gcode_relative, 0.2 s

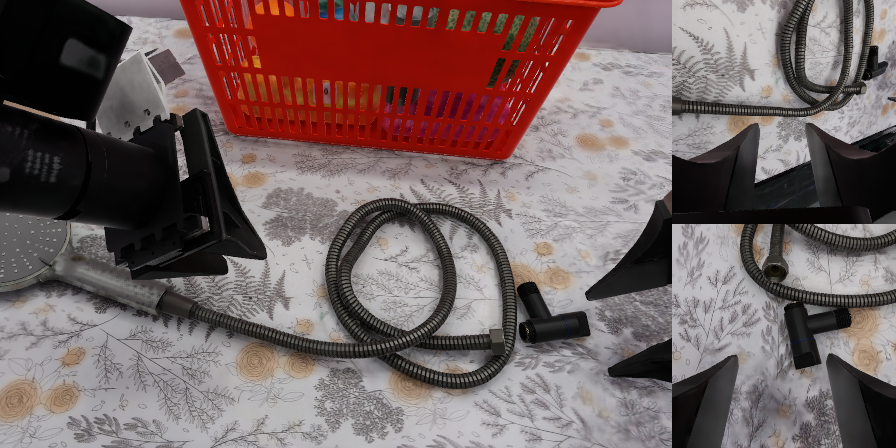R 217 -219 57, -2 87 -49, 100 1 -2, 71. L 221 116 123, 48 -45 -75, 7 -83 55, 39. Camera -7 18 455, 62 4 -78, 9 -100 2

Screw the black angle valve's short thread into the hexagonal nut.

T1 G91 G1 X0.0 Y-0.2 Z-0.6 A0.0 B0.2 C0.0 S71.4
T2 G91 G1 X-2.8 Y-30.0 Z0.8 A0.4 B-8.3 C-10.2 S37.9
